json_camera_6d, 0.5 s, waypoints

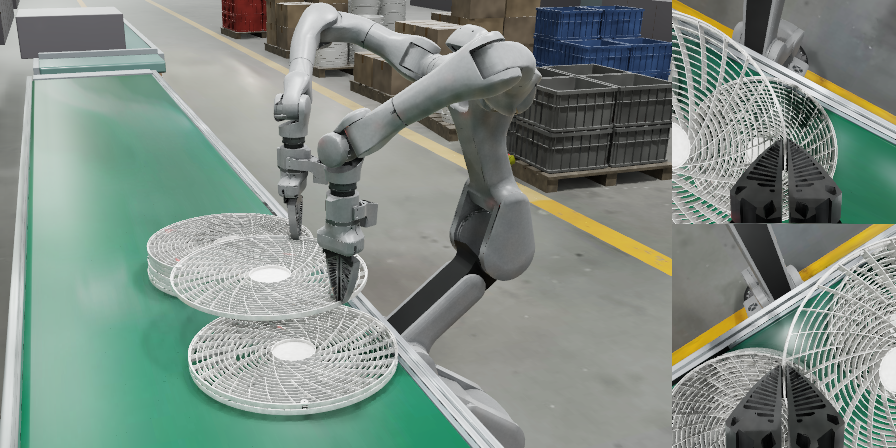R -105 27 2018, 0 94 34, -21 33 -92, 6. L 13 158 1669, -1 94 35, 74 24 -63, 6. Camera 873, 0 -94 -34
{"right": {"position": [-0.105, 0.027, 2.018], "rotation": [0.977, 0.074, -0.200, -0.213, 0.334, -0.918], "gripper": 0.006}, "left": {"position": [0.013, 0.158, 1.669], "rotation": [0.678, -0.254, 0.690, 0.735, 0.242, -0.633], "gripper": 0.006}}

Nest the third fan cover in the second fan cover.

{"right": {"position": [-0.078, 0.054, 1.952], "rotation": [0.977, 0.076, -0.200, -0.214, 0.336, -0.917], "gripper": 0.000}, "left": {"position": [0.040, 0.183, 1.599], "rotation": [0.673, -0.251, 0.695, 0.739, 0.238, -0.630], "gripper": 0.000}}
